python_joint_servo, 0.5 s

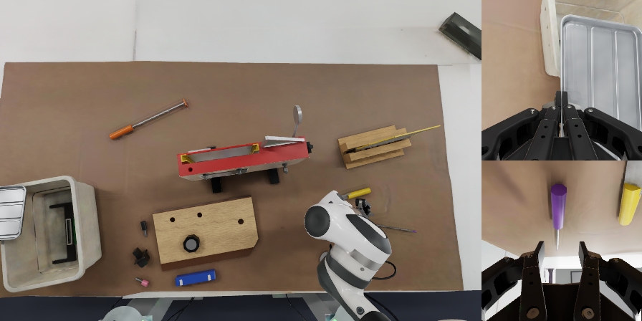R joints 35 -4 -13 -147 -42 110 -31, 361 -411 70, -9 -71 -69, 99 -13 0, 47. L joints 30 28 4 -77 -10 77 120, 477 713 177, -31 -40 -86, -93 -6 36, 4. Camera 451 16 885, 13 -3 -99, -1 -100 3
right.servo_j([0.611, -0.063, -0.232, -2.561, -0.738, 1.923, -0.545])
right.gripper.move(0.047)
left.servo_j([0.532, 0.496, 0.061, -1.344, -0.178, 1.339, 2.092])
left.gripper.move(0.004)

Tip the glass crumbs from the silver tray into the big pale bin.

right.gripper.move(0.048)
left.servo_j([0.535, 0.452, 0.053, -1.323, -0.235, 1.336, 2.117])
left.gripper.move(0.000)
